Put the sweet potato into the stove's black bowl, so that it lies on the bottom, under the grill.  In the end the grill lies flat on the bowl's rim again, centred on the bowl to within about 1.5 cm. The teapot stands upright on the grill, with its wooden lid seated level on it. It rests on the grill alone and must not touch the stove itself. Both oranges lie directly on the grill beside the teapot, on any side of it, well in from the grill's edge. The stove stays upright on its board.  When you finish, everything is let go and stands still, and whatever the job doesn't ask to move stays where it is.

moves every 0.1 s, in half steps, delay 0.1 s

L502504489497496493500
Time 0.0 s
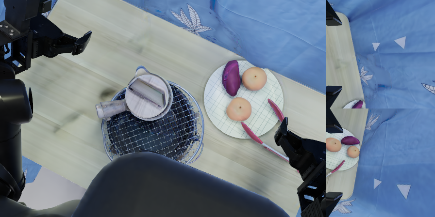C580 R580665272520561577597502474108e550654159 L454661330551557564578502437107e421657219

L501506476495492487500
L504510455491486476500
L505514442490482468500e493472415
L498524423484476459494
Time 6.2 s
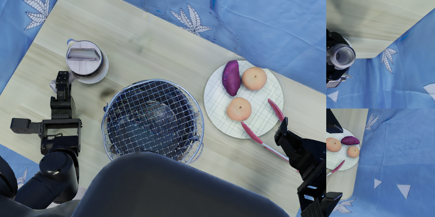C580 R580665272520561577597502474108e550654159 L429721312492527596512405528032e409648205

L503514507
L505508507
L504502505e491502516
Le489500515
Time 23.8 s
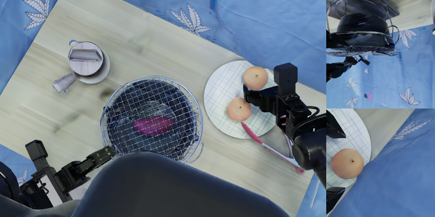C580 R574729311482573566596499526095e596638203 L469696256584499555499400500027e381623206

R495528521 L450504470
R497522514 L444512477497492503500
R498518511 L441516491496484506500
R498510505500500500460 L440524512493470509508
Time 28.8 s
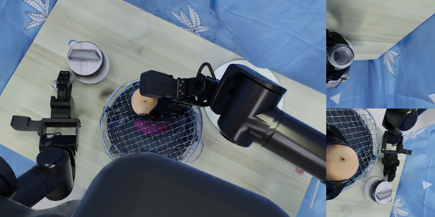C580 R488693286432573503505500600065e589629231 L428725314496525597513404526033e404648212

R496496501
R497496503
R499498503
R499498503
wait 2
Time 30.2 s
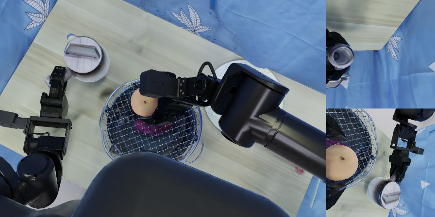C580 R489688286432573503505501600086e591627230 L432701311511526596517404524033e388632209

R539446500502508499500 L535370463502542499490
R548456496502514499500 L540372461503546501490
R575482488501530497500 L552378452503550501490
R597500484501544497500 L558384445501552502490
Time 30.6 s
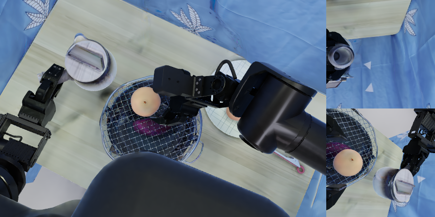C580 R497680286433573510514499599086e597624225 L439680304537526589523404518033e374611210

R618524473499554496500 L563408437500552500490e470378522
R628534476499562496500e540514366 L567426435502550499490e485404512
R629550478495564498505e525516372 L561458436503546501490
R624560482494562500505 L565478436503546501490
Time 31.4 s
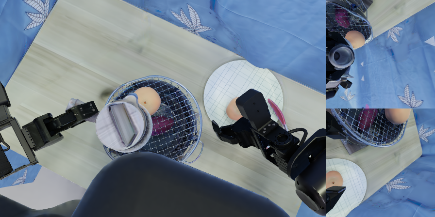C580 R545699282465578553583499556092e607627187 L465668277586527544530405500033e366588228

R576590485490546495500 L523552476502520499490
R558578488492538497500e469538476 L515544488501510497490
R538554494496528500500e471532481 L507532497
R526538494496522501500 L504524500
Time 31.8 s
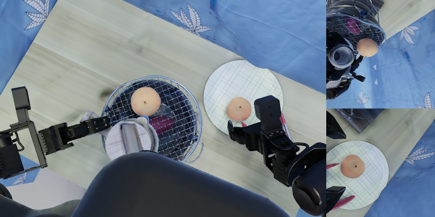C580 R560717279486582556597500525093e603632181 L469679271591527533530405496033e366598235

R514518499498512501500 L503516503
R504506499 L503512503
R499500503 L503504503
L501500502
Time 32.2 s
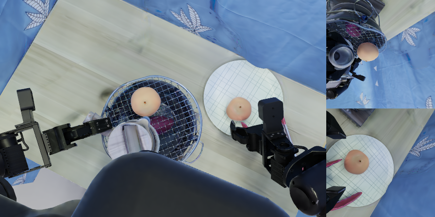C580 R562719279488582556598500520093e601634180 L470682272591526533529404496033e367601236

hold
hold
hold
R497512510495500498500 L500500500502500499527
R495522519489500498500 L500500500500500500527
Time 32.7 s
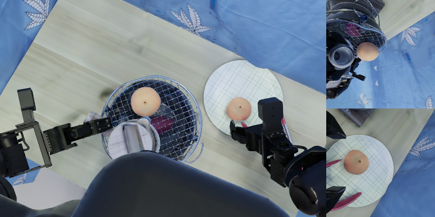C580 R562720280489583555598500520093e600635182 L470682272591525533529404495034e367601236

R491536531487500499500 L500500500500500500522
R491548538488500496500 L499500498501500502506
R489550532492498497500 L489498494
R491544527 L479494491
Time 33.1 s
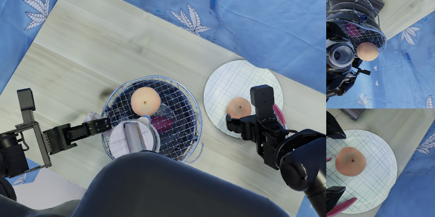C580 R561728285490587548598500520093e596640190 L470682272591526533529404495058e367601236

R496536519 L459488484
R497528514 L443484479
R495522510 L424482471
R497518508 L414478467
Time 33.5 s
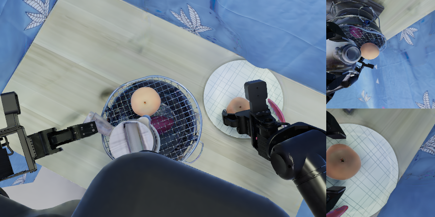C580 R560735290491588547598500520093e592643195 L459678268591524533528404494058e366591233

R497510503500500500460 L420468471
R498502501500500500460 L431456477e508424443
R497500499500500500462 L455458483e510440453
R497500499500500500478 L469470491
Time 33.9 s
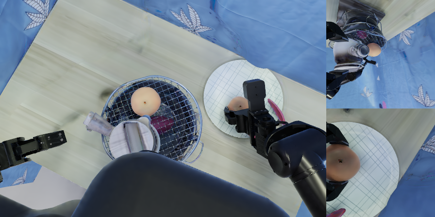C580 R560736290491588547598500520069e591644196 L447671263591525533529404495058e366579225

R497502499500500500478 L487484494
R497502499500500500478 L495494498
hold
hold
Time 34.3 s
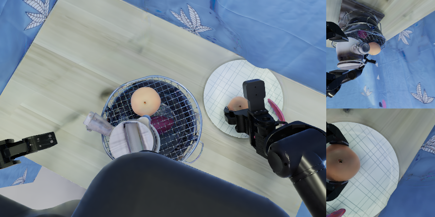C580 R560736290491588548598499520068e591644196 L444668262591526533529405495058e367574222

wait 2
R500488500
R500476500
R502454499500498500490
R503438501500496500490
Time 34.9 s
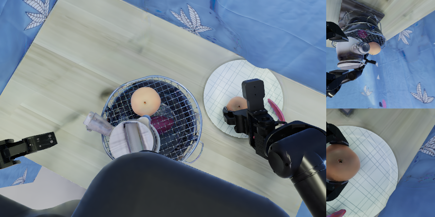C580 R558732289490588547598500521068e593642196 L444668262591526533529404495058e367574222

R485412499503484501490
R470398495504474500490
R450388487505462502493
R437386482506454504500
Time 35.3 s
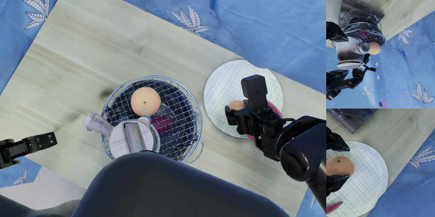C580 R553716287482587546594502534047e598638195 L444668262591526533529404495058e367574222

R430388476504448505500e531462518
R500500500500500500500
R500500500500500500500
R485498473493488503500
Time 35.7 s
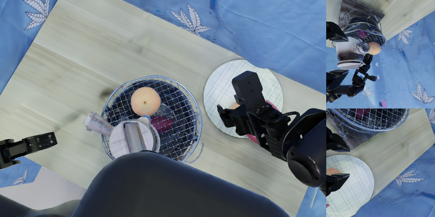C580 R544704285471586543586503551046e602634197 L444668262591526533529404495058e367574222

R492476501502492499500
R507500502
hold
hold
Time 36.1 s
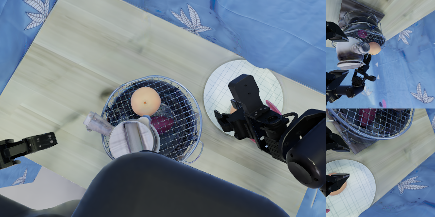C580 R542702284469586540584504555046e602633196 L444668262591526533529404495058e367574222

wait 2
R516510498499506498500
R530522495499512498500
R553542488496522495525
R569554484495528493525
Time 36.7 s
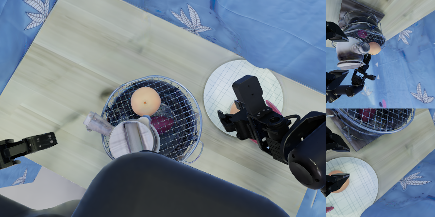C580 R547705283473587542587503549049e602634195 L444668262591526533529404495058e367574222

R570558481495530493540
R569558479495530493531
R552544484496522495521
R538532487497516497507
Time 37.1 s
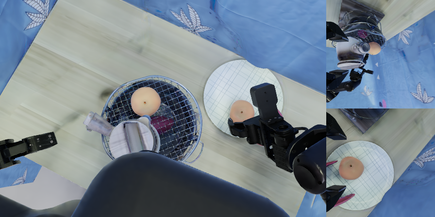C580 R560716280486589543595500531093e601635189 L444668262591526533529404495058e367574222

R517514495499508498500
R506506498
hold
hold
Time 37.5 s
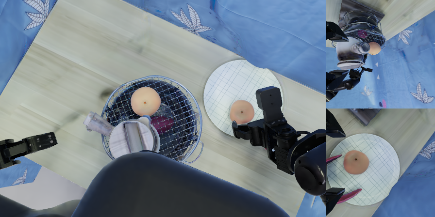C580 R564719279489590543597499526097e600636188 L444668262591526533529404495058e367574222

R499514509
R499528515500502500500
R495546519498504501500
R495556526
R492554524
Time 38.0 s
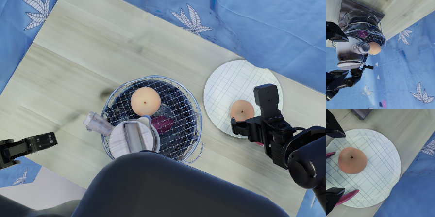C580 R564727283490590543597499524097e597639191 L444668262591526533529404495058e367574222

R493546520
R493534516
R494528513
R494520511
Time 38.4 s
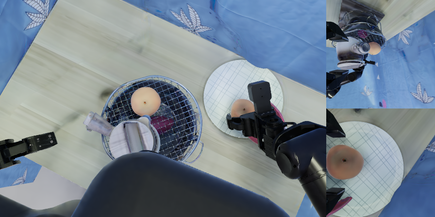C580 R563734287490590543597499524097e593642195 L444668262591526533529404495058e367574222

R495518508
R496510506501500502460
R496504501500500500460
R498500501500500500460
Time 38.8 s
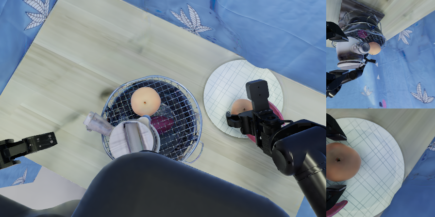C580 R563737288490590543597499524070e592643197 L444668262591526533529404495058e367574222

R497500499500500500476
R497500499500500500480
R497500499500500500480
R497500499500500500480
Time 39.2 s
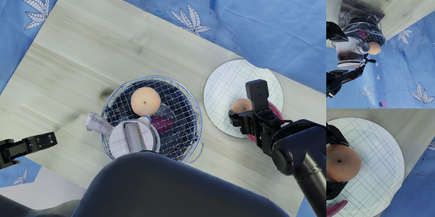C580 R563737288491590543597499524066e592643197 L444668262591526533529404495058e367574222

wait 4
R498488501
R500476500
R501454504502498499490
R503438503
R486412501503488501490
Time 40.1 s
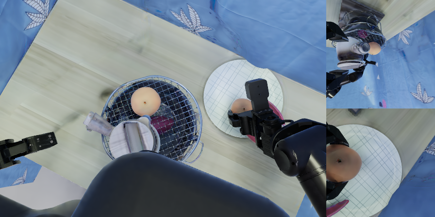C580 R561731287490590542597499525066e594642196 L444668262591526533529404495058e367574222

R470396499504480500490
R449388496507470502490
R432388492508460503490
R425392484508454503490
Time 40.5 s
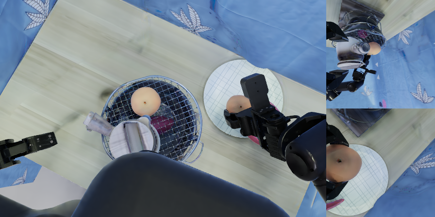C580 R552711285481589542591501541066e599636196 L444668262591526533529404495058e367574222

R423394478508452503490e523468521
R416406472507448506490e521468526
R412414472509446507490
R403444471508444505490
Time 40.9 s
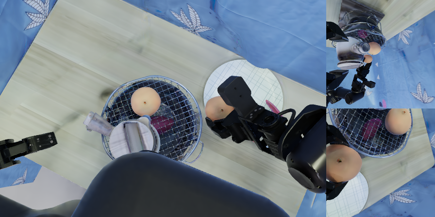C580 R532689279459585533567503574066e603630202 L444668262591526533529404495058e367574222

R394466475508444505490
R398490480506452504490
R412504485505462502490
R440520489504474500490
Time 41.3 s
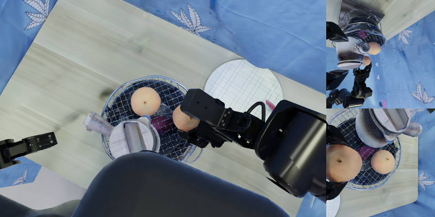C580 R514686274448583522541501591066e603627211 L444668262591526533529404495058e367574222

R461528494503482501490
R484532498500492500490
R496530500
R501522502
